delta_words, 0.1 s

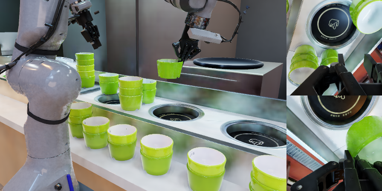R 162 140 1035, -26 92 29, -94 -17 -30, 6. L -228 75 1201, 37 92 9, 22 -19 96, 41. Camera 345, 0 27 96, 100 0 0

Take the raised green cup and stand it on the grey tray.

R left 41 up 17 away 14 tipnear 1 ccw 8 tipright 1 close 6 L right 30 down 1 near 29 tipnear 2 cw 6 close 1
